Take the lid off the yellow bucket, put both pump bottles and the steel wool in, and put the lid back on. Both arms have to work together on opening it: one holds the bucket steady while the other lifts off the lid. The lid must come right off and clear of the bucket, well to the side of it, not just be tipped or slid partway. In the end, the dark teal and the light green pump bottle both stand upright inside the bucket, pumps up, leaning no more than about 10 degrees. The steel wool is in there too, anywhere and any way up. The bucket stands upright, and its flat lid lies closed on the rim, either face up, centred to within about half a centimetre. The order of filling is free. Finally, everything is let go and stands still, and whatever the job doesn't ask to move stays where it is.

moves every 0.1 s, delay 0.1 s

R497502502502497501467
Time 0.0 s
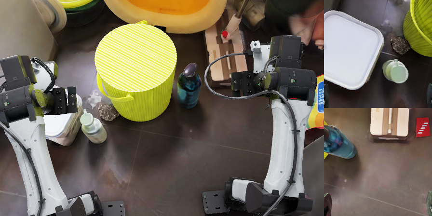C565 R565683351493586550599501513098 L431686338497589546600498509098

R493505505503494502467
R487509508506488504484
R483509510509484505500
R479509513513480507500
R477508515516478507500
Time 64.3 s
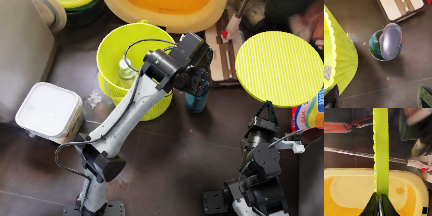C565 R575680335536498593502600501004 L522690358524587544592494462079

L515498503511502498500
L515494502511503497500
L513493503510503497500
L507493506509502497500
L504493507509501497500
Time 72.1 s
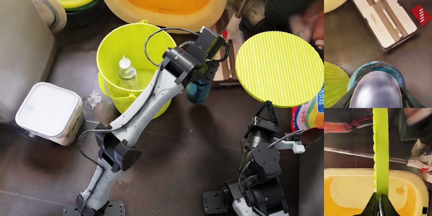C565 R575680335536498593502600501004 L535694372528580554589499455037

L501509500
L501508500
L501508500
L501506500
L501506500
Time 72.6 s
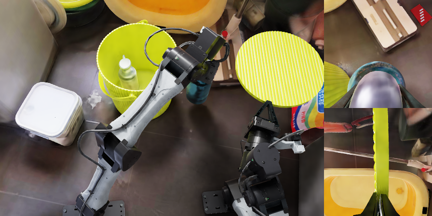C565 R575680335536498593502600501004 L535694372528580553589499455037

L501505500
L501505500
L501504500
L501504500
L501503500
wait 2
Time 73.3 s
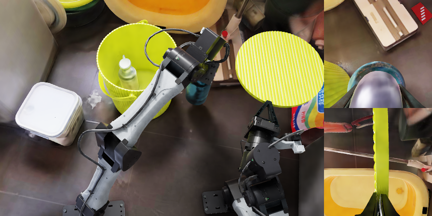C565 R575680335536498593502600501004 L535695372527580553589499455037

L498485495502501497490
L495468490504502494490
L490447483507503490490
L486424477510504486490
L487431479509504488490
L485427477510504487490
L483428476510505487490
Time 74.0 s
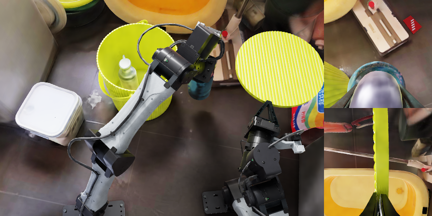C565 R575680335536498593502600501004 L532681368535574558588495453037

L479427473510505486490
L475421471512505485490
L479435478510504487490
L474433480513503487490
L470433482514502487490
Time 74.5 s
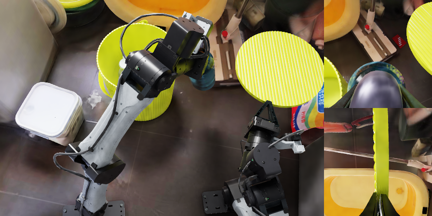C565 R575680335536498593502600501004 L526659360545562564586490450037

L461437486514501490490
L454437488515499491490
L451448494514497495490
L451461498512496498490
L462473499510497500490
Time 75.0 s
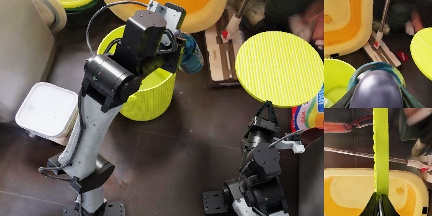C565 R575680335536498593502600501004 L510642358546550574587491452037

L466485505506497502490
L469494512504496504490
L478495513504497502490
L483505518501497503490
L488514520498497503490
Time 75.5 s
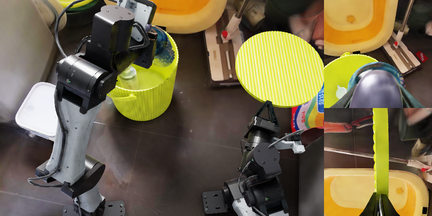C565 R575680335536498593502600501004 L495642361535552578592497461037

L491511519498497502490
L495517521497497502490
L500524524495497501490
L503534528492496502490
L503523524495497500490
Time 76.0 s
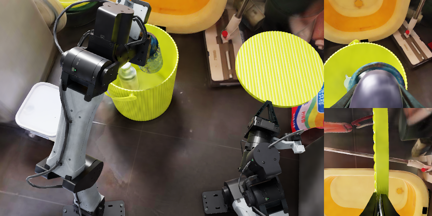C565 R575680335536498593502600501004 L490652366527561574594500466037

L505523525496496499490
L506528525495495498490
L508534528493494498490
L506524525496495498490
L507525526497495498490
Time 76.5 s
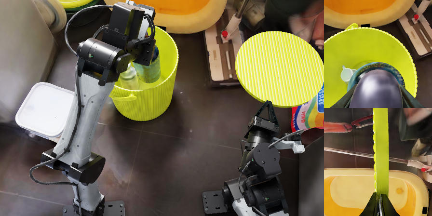C565 R575680335536498593502600501004 L491665371522571567595499470037

L507530526496495498490
L507536528495494498490
L506528524496495498490
L506531525497495498490
L505534524497495498490
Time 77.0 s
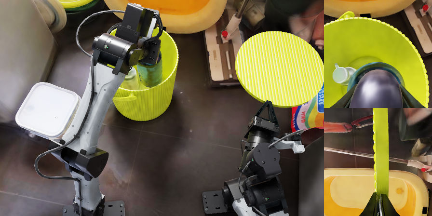C565 R575680335536498593502600501004 L493677378518576562597498474037

L505539525497494499490
L503529521498495499490
L503530522499495499490
L503533522499495499490
L502539523499495499490
